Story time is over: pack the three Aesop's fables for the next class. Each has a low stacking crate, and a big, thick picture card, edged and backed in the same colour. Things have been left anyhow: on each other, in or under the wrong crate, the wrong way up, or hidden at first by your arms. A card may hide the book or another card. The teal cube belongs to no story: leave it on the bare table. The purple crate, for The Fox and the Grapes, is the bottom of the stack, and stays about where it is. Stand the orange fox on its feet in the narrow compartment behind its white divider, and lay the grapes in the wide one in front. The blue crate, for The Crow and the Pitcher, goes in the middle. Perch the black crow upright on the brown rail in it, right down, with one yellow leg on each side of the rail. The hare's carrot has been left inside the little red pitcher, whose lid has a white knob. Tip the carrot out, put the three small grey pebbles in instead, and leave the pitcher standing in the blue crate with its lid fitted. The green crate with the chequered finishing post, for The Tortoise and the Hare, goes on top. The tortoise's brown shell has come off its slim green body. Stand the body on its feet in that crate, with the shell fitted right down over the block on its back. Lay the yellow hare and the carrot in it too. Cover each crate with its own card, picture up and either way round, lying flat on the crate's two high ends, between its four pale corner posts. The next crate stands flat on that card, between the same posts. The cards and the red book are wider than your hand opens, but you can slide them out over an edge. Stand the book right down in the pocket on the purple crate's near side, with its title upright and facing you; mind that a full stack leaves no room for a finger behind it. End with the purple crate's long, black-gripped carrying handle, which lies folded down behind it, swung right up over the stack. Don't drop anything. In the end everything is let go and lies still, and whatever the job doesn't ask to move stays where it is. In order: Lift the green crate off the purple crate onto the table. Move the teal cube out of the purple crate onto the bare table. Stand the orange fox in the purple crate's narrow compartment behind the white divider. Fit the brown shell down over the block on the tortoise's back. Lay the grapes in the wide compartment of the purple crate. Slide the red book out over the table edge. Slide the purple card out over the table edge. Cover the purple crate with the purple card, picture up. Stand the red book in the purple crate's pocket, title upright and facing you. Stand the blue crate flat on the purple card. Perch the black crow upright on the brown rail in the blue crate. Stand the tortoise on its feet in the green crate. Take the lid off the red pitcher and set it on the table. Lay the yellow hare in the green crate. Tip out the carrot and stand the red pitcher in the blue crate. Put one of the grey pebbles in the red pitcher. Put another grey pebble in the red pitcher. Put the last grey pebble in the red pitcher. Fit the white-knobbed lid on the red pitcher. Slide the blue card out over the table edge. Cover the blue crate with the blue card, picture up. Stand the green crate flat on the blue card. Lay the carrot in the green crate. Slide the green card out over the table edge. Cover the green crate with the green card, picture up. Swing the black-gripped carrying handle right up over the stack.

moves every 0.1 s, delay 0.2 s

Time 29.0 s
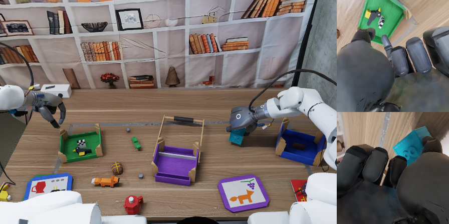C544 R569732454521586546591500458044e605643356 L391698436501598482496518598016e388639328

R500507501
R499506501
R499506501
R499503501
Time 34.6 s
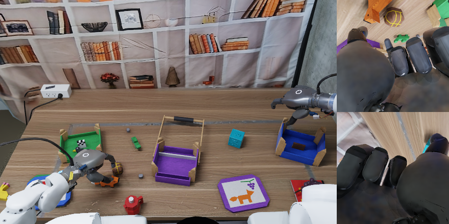C544 R606698445504595531544526414071e628636328 L441726400527595518500481598041e387655279

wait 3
L500503500
L500506500
L500507501
L500507502
L500507501
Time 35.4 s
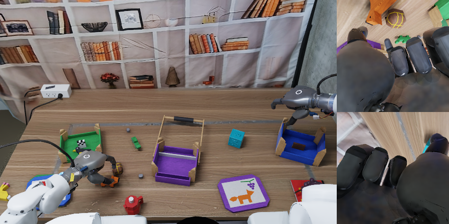C544 R606698445504595531544526414071e628637328 L442728399527595518500482598041e388656279

L500505501
L500505501
L500505502
L499507501
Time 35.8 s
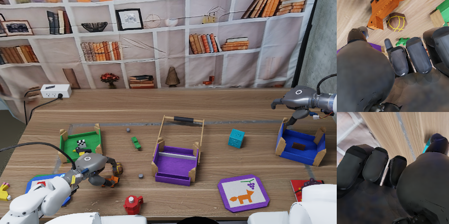C544 R606698445504595531544526414071e628637328 L442731399527595518500482598041e388658279

L499507501
L499507501
L500505502
L500505502
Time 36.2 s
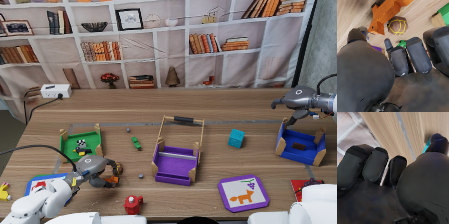C544 R606698445504595531544526414071e628637328 L442734399527595518500482598041e389659280

L500505502
L500507501
L499507501
L499507501
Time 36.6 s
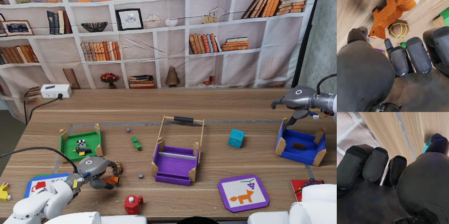C544 R606698445504595531544526414071e628637328 L442736399527595518500481598041e390660280

L499505502
L500502502500501500460
L500500502500501500460
L499499502501500500486
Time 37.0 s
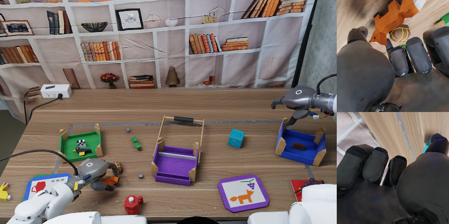C544 R606698445504595531544526414071e628637328 L442738399528595517500482598015e390661281

L499499501501500500487
L499499501500500500487
hold
hold
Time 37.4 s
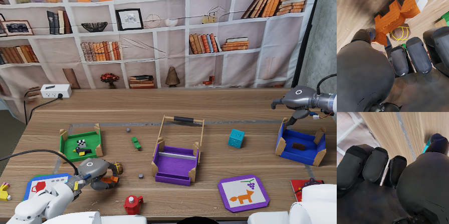C544 R606698445504595531544526414071e628637328 L442738400528594518501481598015e390661281

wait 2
L500482500
L500465500
L503451501
L505447500500502501490
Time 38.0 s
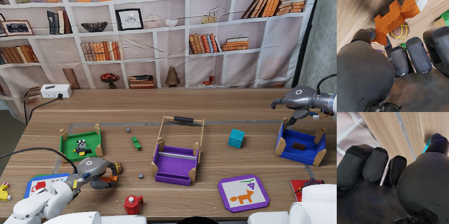C544 R606698445504595531544526414071e628637328 L442731400528594518500481598015e389658281

L522454507
L536465514501502501490
L543479515
L540488516501502499490
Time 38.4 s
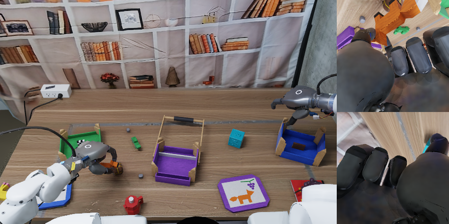C544 R606698445504595531544526414071e628637328 L451714404527595517502482598015e386654283

L538493516
L526494512
L527494512501502499490
L531497514
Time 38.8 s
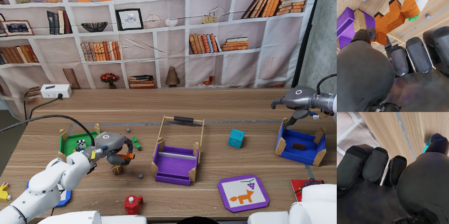C544 R606698445504595531544526414071e628637328 L462712409528595517503482598015e389659289

L538495515
L527494511
L527494511
L530497514500501500490
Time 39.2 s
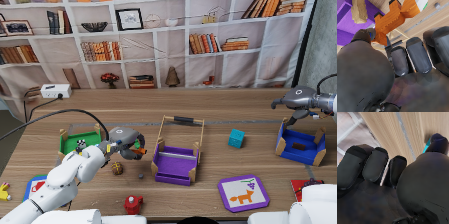C544 R606698445504595531544526414071e628637328 L473711414528595516504482598015e394667297

L538496515
L526495511
L526496511501501499490
L530498513
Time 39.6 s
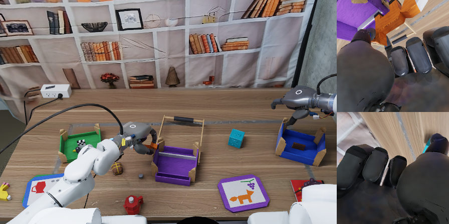C544 R606698445504595531544526414071e628637328 L483711419528595516506482598015e399672304

L537497514
L526496510
L525498510500502499490
L529501513
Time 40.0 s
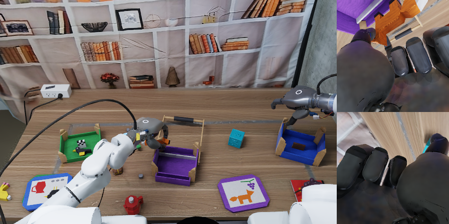C544 R606698445504595531544526414071e628637328 L494710424528595516506481598015e406677311

L537500515
L526498510
L523507509
L522516511500501500490
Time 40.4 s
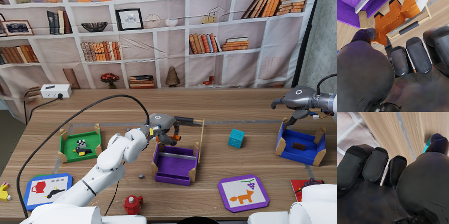C544 R606698445504595531544526414071e628637328 L504710429529594516508481598015e414680318

L526519508
L518512506
L510513502
L504515501
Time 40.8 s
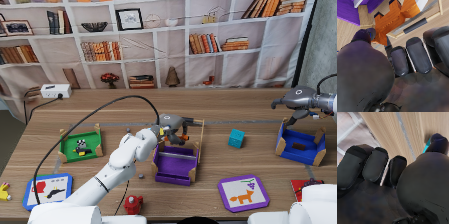C544 R606698445504595531544526414071e628637328 L512717433529594515508481598015e420682322

L502516499
L502514498
L502512498
L502510498
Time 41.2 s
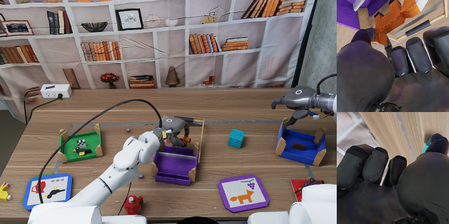C544 R606698445504595531544526414071e628637328 L512722433529594516508481598015e421682322

L502509498
L502509497500501500490
L502510497
L502508498
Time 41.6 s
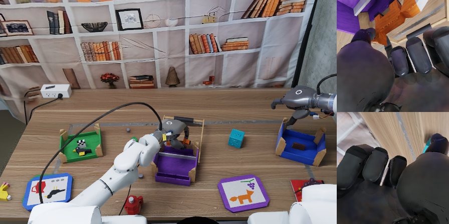C544 R606698445504595531544526414071e628637328 L512724433529594516509481598015e422682322

L502505498
L503502498
L502501498
L502501498
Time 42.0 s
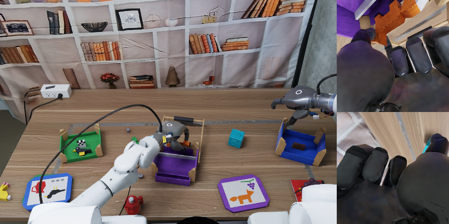C544 R606698445504595531544526414071e628637328 L512726433529595516509481598015e422683322

L502501498
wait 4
L500500501496499501490
L501500501492498502490
L501499504495498501490
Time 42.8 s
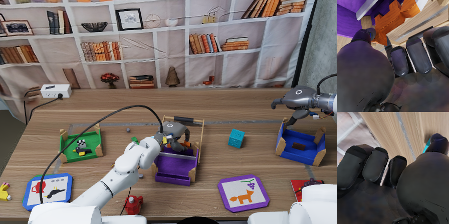C544 R606698445504595531544526414071e628637328 L512728432528595513509484598015e423683322

L501500504
L499505502
L499507501
L500507502
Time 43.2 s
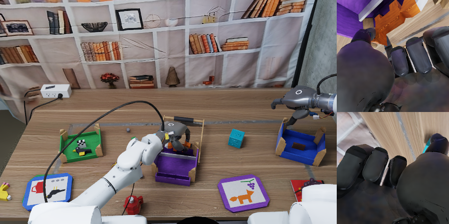C544 R606698445504595531544526414071e628637328 L513728433527596509507488599015e424683324

L500507502
L500506503
L500504504
L500505503
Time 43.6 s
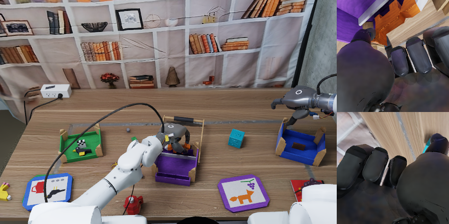C544 R606698445504595531544526414071e628637328 L513731434527596509507489599015e425683324

L500506502
L500506501
L500506501
L499509500
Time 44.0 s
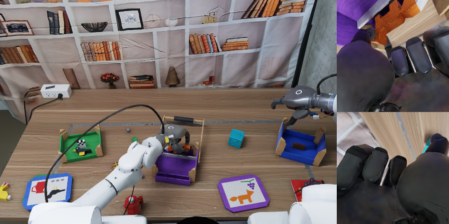C544 R606698445504595531544526414071e628637328 L513733434528596510507488599015e426683324

L500500500
L500500500500500500490
hold
hold
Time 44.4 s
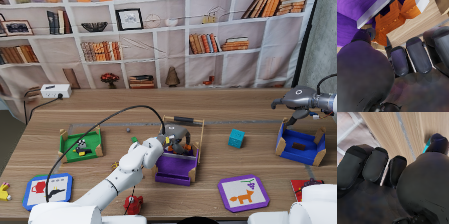C544 R606698445504595531544526414071e628637328 L514733434528596510507488599015e426683325

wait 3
L499497500
L500494500
L500495500
L498497502
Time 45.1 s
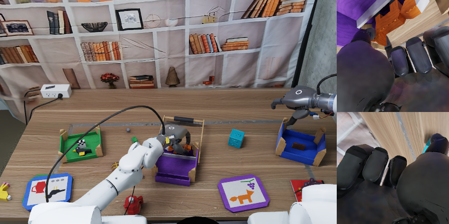C544 R606698445504595531544526414071e628637328 L514733434528595510508488599015e426683324

L497499502
L498499502
L498499501
L498499501
L498499501
hold
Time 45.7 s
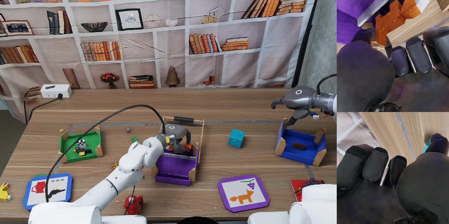C544 R606698445504595531544526414071e628637328 L514732434528595510508487599015e426683324

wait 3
L498499500499501497490
L496498499498502495490
L494502501499502497490
L496507502
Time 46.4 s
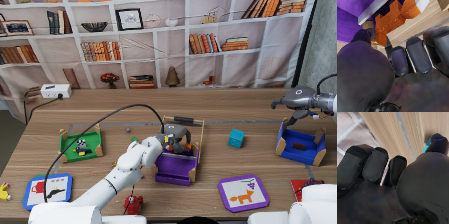C544 R606698445504595531544526414071e628637328 L513732434532594508509489599015e425683324

L499508501
L500507500
L501508499
L501510499
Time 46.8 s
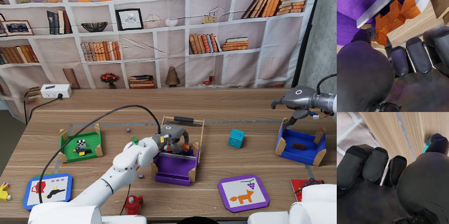C544 R606698445504595531544526414071e628637328 L512733434533594508509488599015e424683324

L500500500500500500490
L500500500
hold
hold
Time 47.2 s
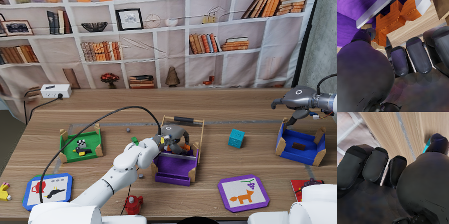C544 R606698445504595531544526414071e628637328 L512734435533594508509488599015e425683324

hold
L501498500
L501495500
L500495500
L501496500
hold
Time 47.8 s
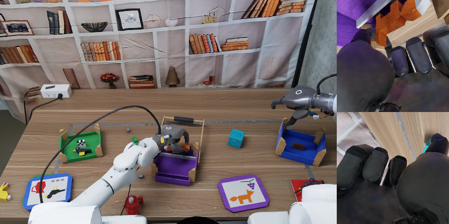C544 R606698445504595531544526414071e628637328 L513733434533594508509488599015e425683324

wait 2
L499498498500502495490
L498497496500504490490
L494504498500502494490
L494509500
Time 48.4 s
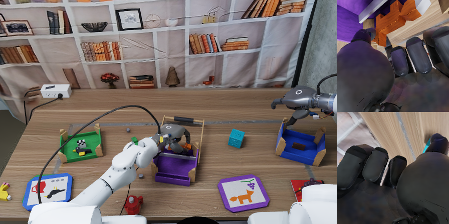C544 R606698445504595531544526414071e628637328 L514731433541591507511487598015e424683324

L500508499
L501508499
L502509498
L500500500500500500490
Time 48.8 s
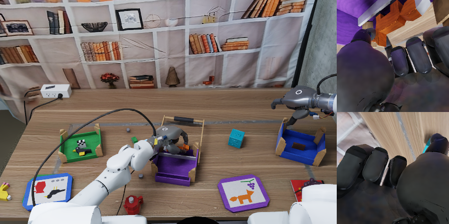C544 R606698445504595531544526414071e628637328 L512733434542590508511486598015e423682324

L500500500
hold
hold
hold
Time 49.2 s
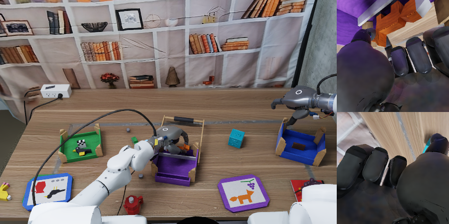C544 R606698445504595531544526414071e628637328 L512733434542590508511486598015e424683324

L500498500
L500495500
L500495500
L500497500
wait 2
